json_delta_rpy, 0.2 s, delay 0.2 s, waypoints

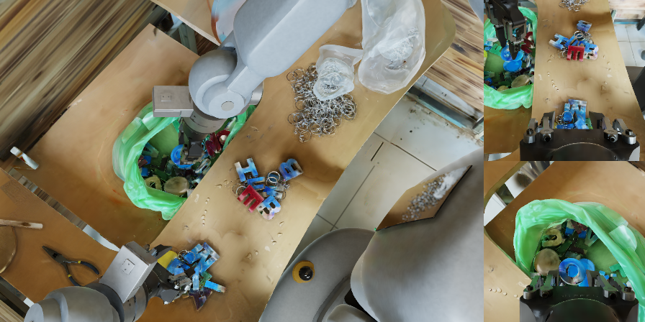R 482 50 44, 22 21 -95, 72 -70 1, 41. L 326 209 114, 2 -49 -87, -100 -5 0, 53. Camera 173 226 949, 21 -25 -94, -76 -65 0

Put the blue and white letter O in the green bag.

{"right": {"position": {"x": 20.9, "y": 12.5, "z": -54.0}, "rotation": {"roll": 0.5, "pitch": -0.2, "yaw": -1.2}, "grip": 0.00}, "left": {"position": {"x": 0.8, "y": 0.3, "z": -0.9}, "rotation": {"roll": 0.0, "pitch": 0.0, "yaw": -0.3}}}
